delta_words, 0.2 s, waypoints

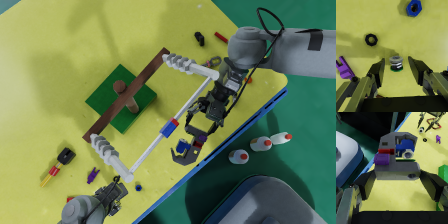R 90 793 94, -38 71 -60, -91 -18 37, 74. L -193 932 -127, 1 100 0, 65 -1 -76, 42. Camera 957, 0 98 19, 100 0 0

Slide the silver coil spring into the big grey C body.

R right 0 tipaway 0 close 42 L right 1 down 8 away 1 tipaway 0 close 1
